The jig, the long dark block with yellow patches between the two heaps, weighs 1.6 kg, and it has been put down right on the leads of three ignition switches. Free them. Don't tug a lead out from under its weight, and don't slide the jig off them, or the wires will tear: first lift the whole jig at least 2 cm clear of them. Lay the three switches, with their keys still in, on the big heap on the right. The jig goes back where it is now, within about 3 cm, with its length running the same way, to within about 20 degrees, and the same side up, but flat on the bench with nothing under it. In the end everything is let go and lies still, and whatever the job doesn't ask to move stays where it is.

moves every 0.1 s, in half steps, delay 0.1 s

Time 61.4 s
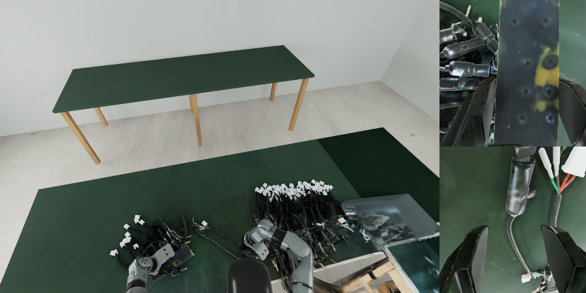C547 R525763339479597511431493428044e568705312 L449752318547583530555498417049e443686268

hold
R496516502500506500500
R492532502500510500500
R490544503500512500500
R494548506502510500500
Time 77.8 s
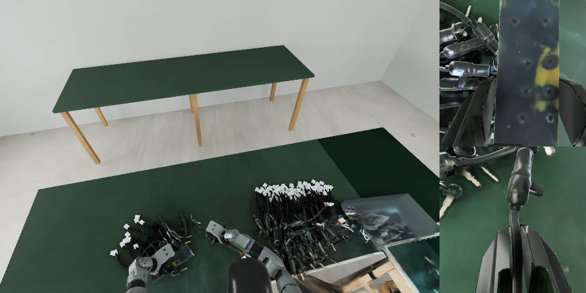C547 R483762349430564532543502590007e549724307 L449752318547583530555498417049e443686268

R524434501
R538416500498504500494
R576414504498510498494 L518502507500498500490
R602422503496516498494 L535502516500496500490
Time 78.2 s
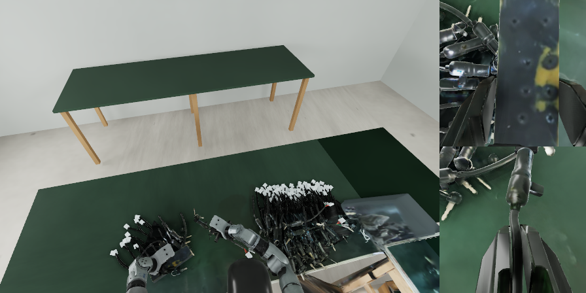C547 R490748351431564534545501589007e555720309 L449752318547583530556498417049e443686268

R626436509496520498494 L569504530500492500490
R630450505494520498494 L592504539500488500490
R638460509494522498494 L602506543500486498490
R638464511494524500494 L604506543500488498490e477562517
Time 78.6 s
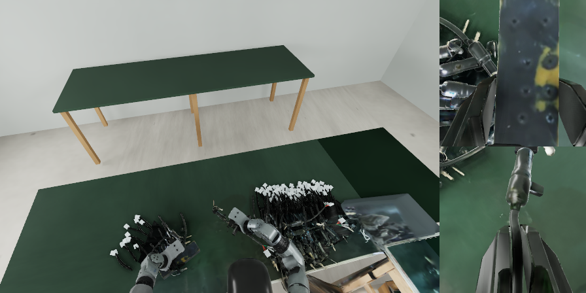C547 R514738354439566543557500582007e569717308 L462754324544584533563498422049e442689269

R639474513494528500494 L596502539500490500490
R641480513496530502494 L588500537502490502490
R645488516496534502494 L588504535500488504490
R645492518496536502494 L596508539500486506490
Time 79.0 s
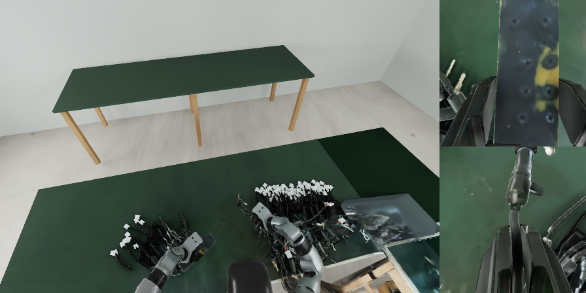C547 R541734357449568552572501570007e583713302 L478755331541584536569497428049e441703277

R643494519498538504494 L606502544502488504490
R651498522498540502494 L604502541502488502490
R655498524498542502494 L584522534500488504490
R659496524500542500494 L574534534502490504490
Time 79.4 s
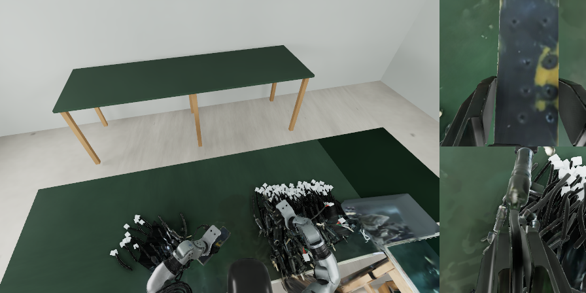C547 R565733360461569561585502552007e591709295 L496758338537585538575497433049e448716291

R659500522498542500494 L555548525504494502490
R661502520498542500494 L539554520508498498490
R641512515496538498494 L523550515512502499490
R624520510496532498494 L515546515512504501490
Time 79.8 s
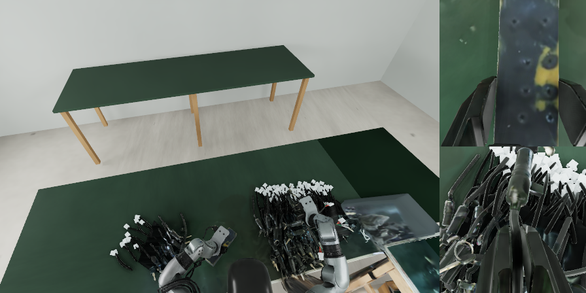C547 R590733364475569568595503532007e594706293 L500770339533587537578497438049e453723295

R584540502496522498494 L523526513512508497490
R556556497498514498494 L531510516512508493490
R526550493498506498494 L528510507508508496490
R520532497 L524512501506508496490
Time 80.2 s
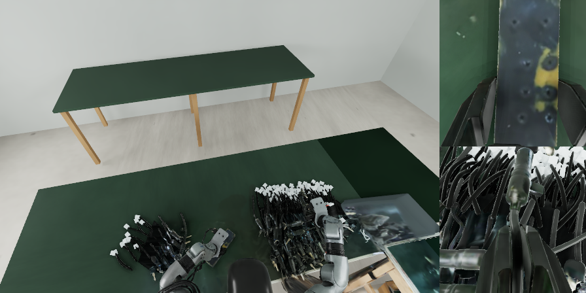C547 R599741365480570569597504524007e593706293 L500775342533585541579499438049e454726293

R516512497 L522512497504508498490
R516510495 L521512489502510500490
R516506493 L519512485498510502490
R516506495 L519512485498508502490
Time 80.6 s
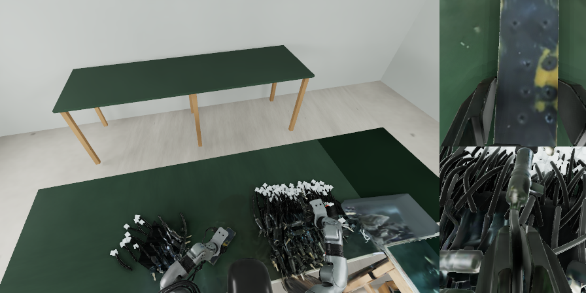C547 R599741365480569570597503524007e593708293 L501775344535583544579499438049e454726293

R516506493 L519512483498508502490
R516506493 L519510485498508502490
R512504495 L517510483496508500490
R508500496 L513510483496508500490
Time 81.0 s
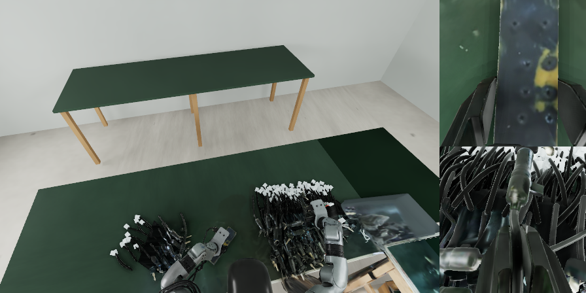C547 R600742365481570569597503523007e593708293 L502774344535583544578501438049e454726293

R506500498 L509510484496506500490
L507510486496504500490
L503508488
L501508490
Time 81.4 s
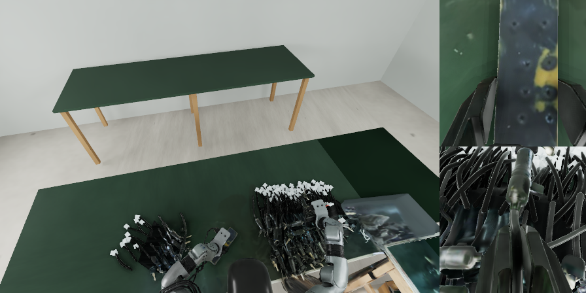C547 R601742365482570569597503522007e593708293 L503774343536582544577501436049e455727293

L501508490
L500508492
L500508492
R500504498 L498508492
R500506498 L498508492
R500508498 L498508492
R498504500 L498508492
R496506500 L500508492
R496508500 L500508492
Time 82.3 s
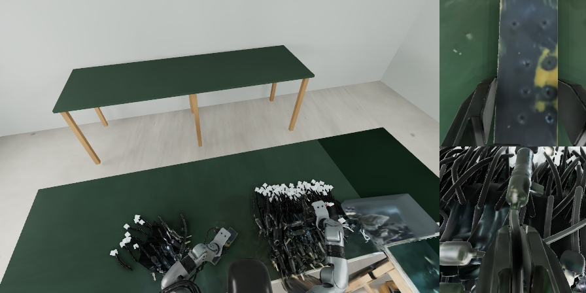C547 R602744364484571569598502521007e594709292 L503774343536582544577501436049e455727293

R494506500 L498508492
R494508500 L498508492
R492508500 L498508492
R492508504 L498508492
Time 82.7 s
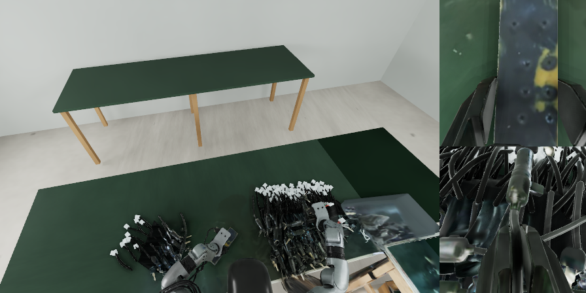C547 R602745363484571569598502521007e594709291 L503774343536582544577501436049e455727293

R492510504 L500508492
R494508504 L500508492
R498508500 L498508492
R496510500 L498508492
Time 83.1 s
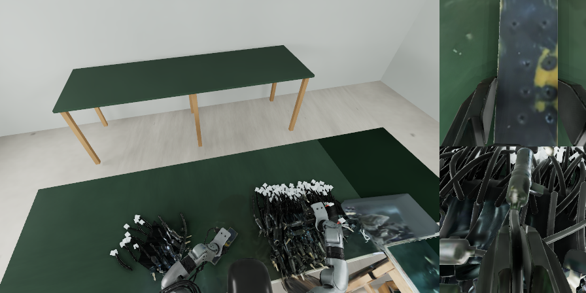C547 R601746363483570569598502522007e594710291 L503774343536582544577501436049e455727293

R496510500 L498508492
R494510502 L500508492
R494512502 L500508492
R494512500 L498508492
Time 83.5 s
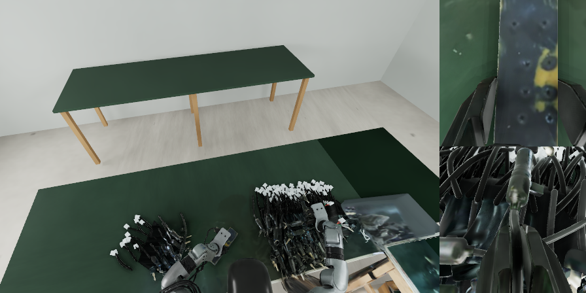C547 R601747364483570569597502522007e594710291 L503774343536582544577501436049e455727293

R496512500 L498508492
R496512500 L500508492
R496514500 L498508492
R498516500 L498508492
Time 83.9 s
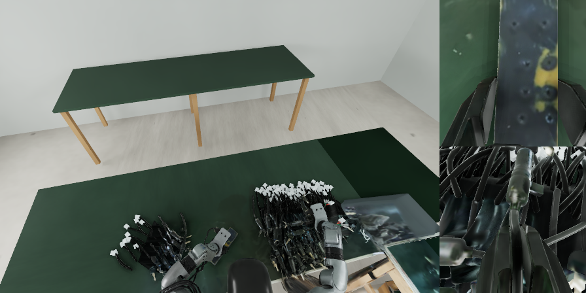C547 R601748364483570570597501522007e594711291 L503774343536582544577501436049e455727293

R498516498 L500508492
R498518498 L498508492
R496516496 L498508492
R500500500500500500494 L500508492
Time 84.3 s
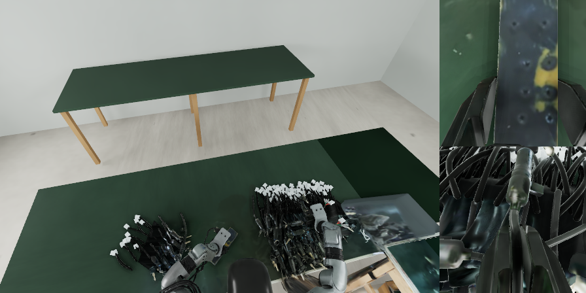C547 R601749364483569571597502523007e593712291 L503774343536582544577501436049e455727293

L500508492
L498508492
L498508492
R500502500500500500514 L500506494496502502524
R500502500500500500507 L500504496496502502524
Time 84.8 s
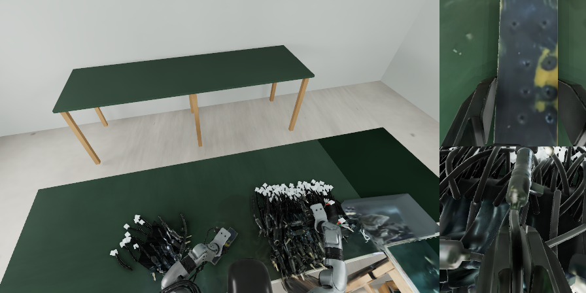C547 R601749364483569571597501523009e593712291 L503775343536582544577501436052e455727294

L498500498496500502519
L489492511
L489488511
L489484511
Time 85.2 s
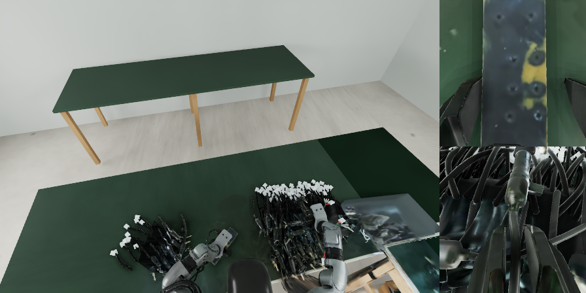C547 R601749364483569571597501523014e593712291 L505776341537584540575498434071e455727294

L489468511504496498500
L489454511508496496500
L486426503512498493500
L482408495515498491500
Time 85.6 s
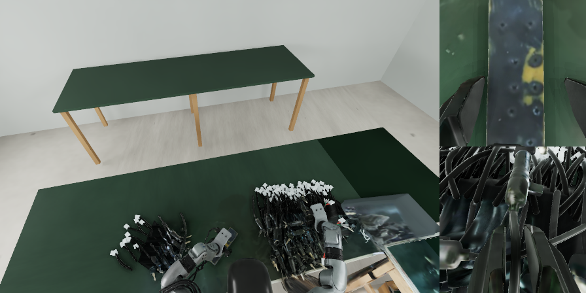C547 R601749364483569571597501523014e593712291 L504770341539582542575498434071e453724293

L475406483517502489500
L473416473515506487500
L477438477513504489500
L489452485511504491500
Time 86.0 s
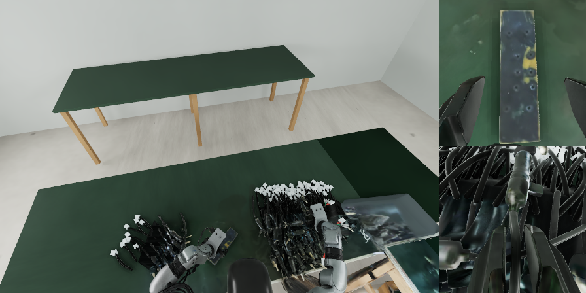C547 R601749364483569571597501523014e593712291 L499756337544576547573499432071e446719288

L494470498506500494500
L492482504
L492490508
L490494507
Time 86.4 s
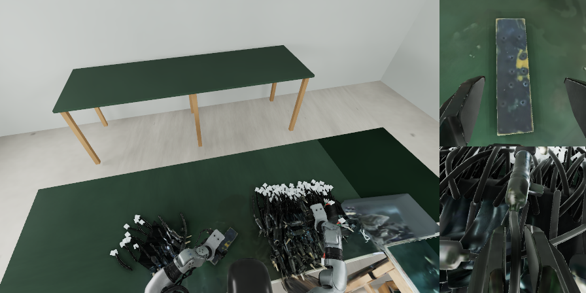C547 R601749364483568571597501523014e593712291 L500753335548574547572498430071e444716285

L490494507
L489494509
L492496508
L494498506
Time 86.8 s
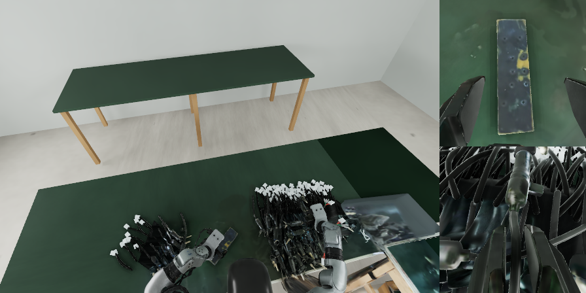C547 R601749364483569571597501523014e593712291 L499753336547574548572498431071e444716285

L496498504
L498498504
L498500502
hold
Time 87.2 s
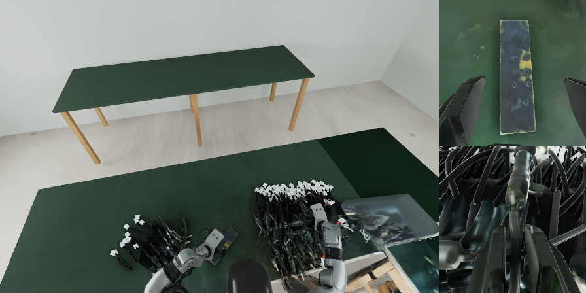C547 R601749364483569571597501523014e593712291 L499752336547574549573499432071e444716285

hold
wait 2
R500478500500500500505
R500458500500500500505
R488426491500498500520
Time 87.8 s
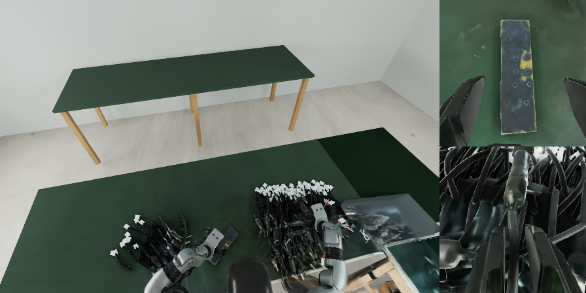C547 R602747364484569570598501521018e594710291 L499752336547574549573499432071e444716285

R475404485502494500517
R454408468502490502531
R438420459504486504523
R444442463504488504520
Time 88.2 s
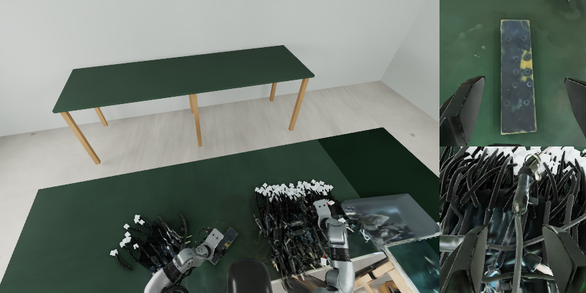C547 R597733359481569570597501525055e597705288 L499752336547574549573499432071e444716285

R455454474504490504510
R475470489504494502505
R490484495
R498490500
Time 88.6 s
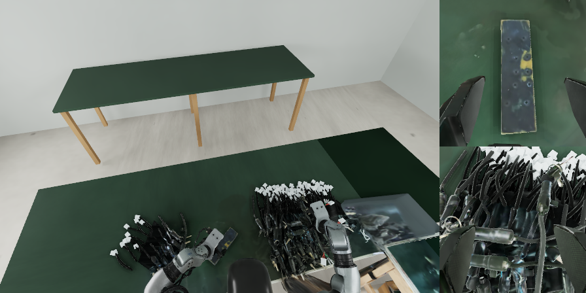C547 R592728356477568569596503529064e598703285 L499752336547574549573499432071e444716285

R502492500
R502492500
R502492500
R500494500
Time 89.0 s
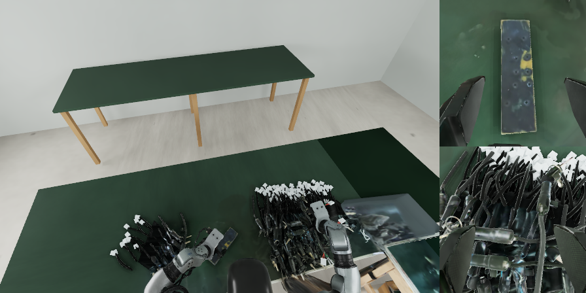C547 R592727356477568570596502529064e598703285 L499752336547574549573499432071e444716285

R500496500
hold
hold
hold
